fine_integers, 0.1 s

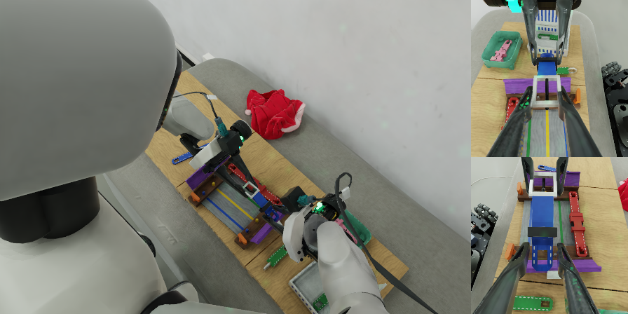R 263 -89 153, 1 87 -49, 100 -2 0, 27. L 262 -26 174, 0 -91 -42, -100 0 0, 23. Camera 22 -224 755, 40 38 -84, 69 -73 0
26338,-8931,15343,-15881,-15645,-9332,2715,26233,-2633,17381,15181,-15220,9726,2345

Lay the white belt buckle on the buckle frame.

26289,-8950,15328,-15873,-15690,-9324,3267,26179,-2639,17387,15171,-15224,9713,0
